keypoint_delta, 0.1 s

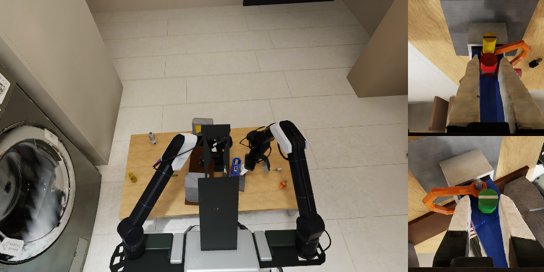R 165 1077 504, -45 84 -32, -17 -43 -89, 27. L 70 1064 515, 29 96 -6, 19 1 98, 21. Camera 1439, -2 83 56, 100 3 0

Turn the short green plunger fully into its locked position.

R500501499496489474505512523 L500500500499500496501500504
